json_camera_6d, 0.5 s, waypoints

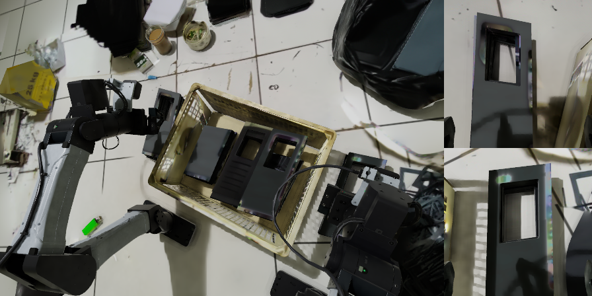R 296 111 543, 44 -24 86, 88 32 -36, 97. L -213 -88 705, 32 -24 92, 95 9 -30, 97. Camera 756, -29 -23 -93
{"right": {"position": [0.296, 0.111, 0.543], "rotation": [0.189, -0.918, -0.350, 0.877, 0.318, -0.360], "gripper": 0.097}, "left": {"position": [-0.213, -0.088, 0.705], "rotation": [0.007, -0.966, -0.259, 0.948, 0.089, -0.304], "gripper": 0.097}}

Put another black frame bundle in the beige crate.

{"right": {"position": [0.296, 0.111, 0.543], "rotation": [0.189, -0.918, -0.350, 0.877, 0.318, -0.360], "gripper": 0.098}, "left": {"position": [-0.228, -0.099, 0.740], "rotation": [0.012, -0.958, -0.285, 0.939, 0.108, -0.325], "gripper": 0.098}}
